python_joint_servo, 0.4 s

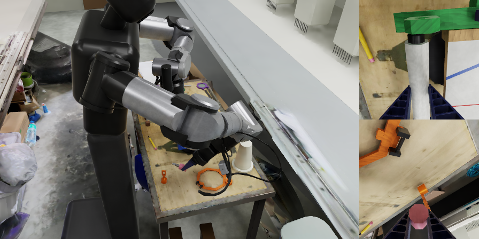R joints -75 -53 86 -79 -116 91 -17, 221 -212 75, -62 3 -78, -46 -82 33, 22. L joints -79 30 -77 -123 68 88 -120, 209 -14 91, 4 0 -100, 99 16 4, 23. Camera 113 -981 905, 9 78 -62, 99 -12 0
right.servo_j([-1.304, -0.933, 1.494, -1.379, -2.017, 1.587, -0.290])
right.gripper.move(0.022)
left.servo_j([-1.385, 0.515, -1.342, -2.140, 1.182, 1.541, -2.097])
left.gripper.move(0.023)

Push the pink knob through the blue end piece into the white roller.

right.servo_j([-1.268, -0.911, 1.486, -1.152, -2.222, 1.640, 0.016])
right.gripper.move(0.000)
left.gripper.move(0.000)
